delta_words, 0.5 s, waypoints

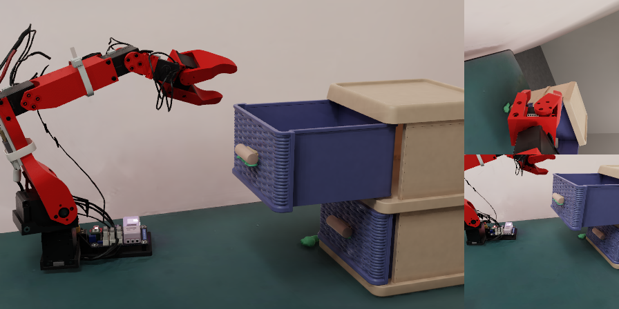R -13 116 689, 82 33 46, 47 -85 -23, 28. Camera 287, 0 27 96, 100 0 0

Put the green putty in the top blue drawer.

R left 4 down 90 near 3 tipnear 47 ccw 18 tipright 21 open 1
